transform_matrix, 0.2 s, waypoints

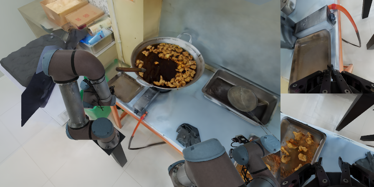R 389 -401 169, 0 -1 -100, -36 93 0, 52. L 283 534 71, 49 -22 -84, -86 -1 -50, 4. Camera -119 -67 1189, 42 34 -84, 63 -78 0
right matrix: -0.931 -0.364 -0.003 0.389 -0.364 0.931 -0.007 -0.401 0.005 -0.005 -1.000 0.169; gripper: 0.052
left matrix: -0.105 -0.863 0.494 0.283 -0.974 -0.010 -0.224 0.534 0.199 -0.505 -0.840 0.071; gripper: 0.004

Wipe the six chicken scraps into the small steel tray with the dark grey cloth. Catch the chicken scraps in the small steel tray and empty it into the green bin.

right matrix: -0.931 -0.364 -0.003 0.389 -0.364 0.931 -0.007 -0.400 0.005 -0.005 -1.000 0.169; gripper: 0.053
left matrix: -0.104 -0.866 0.489 0.298 -0.974 -0.010 -0.226 0.533 0.201 -0.500 -0.842 0.036; gripper: 0.000
